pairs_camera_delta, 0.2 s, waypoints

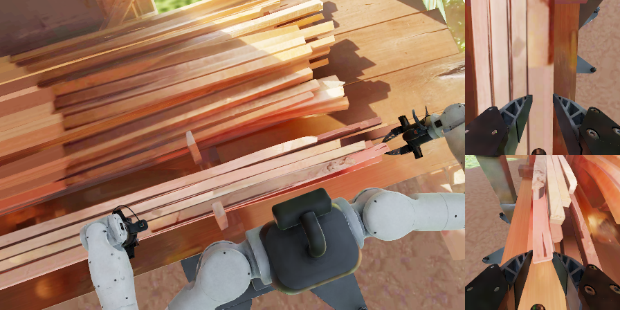R 524 -27 1457, -63 37 68, -32 -93 20, 32. L -311 249 1351, 10 20 97, 33 92 -22, 31. Camera 1514, 0 -25 -97

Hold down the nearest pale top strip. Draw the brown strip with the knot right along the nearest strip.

R: position x=+0 y=+0 z=+0 rotation rx=+0.0 ry=+0.0 rz=+0.1 grip=-12 | L: position x=+14 y=-5 z=+0 rotation rx=+0.1 ry=+0.1 rz=+0.0 grip=-10
